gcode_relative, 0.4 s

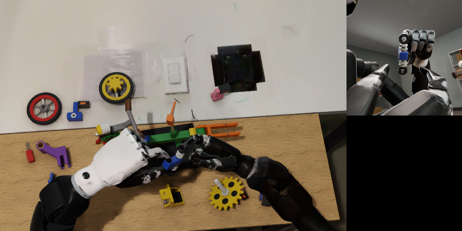R 373 -53 248, -28 70 65, 84 51 -19, 44, tips 17 82 171, 14 140 190, 6 91 124, -8 97 116, -31 110 118. L 345 2 302, -4 -89 -46, 50 -41 76, 15, tips -11 100 162, -12 141 168, -3 110 116, 11 112 111, 35 114 109. Camera 139 15 1118, 35 -4 -94, -12 -99 0

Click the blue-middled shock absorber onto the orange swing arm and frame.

T1 G91 G1 X-3.4 Y8.1 Z4.2 A5.1 B2.4 C3.9 S40.4
T2 G91 G1 X0.0 Y0.0 Z0.0 A0.0 B0.0 C0.0 S0.0
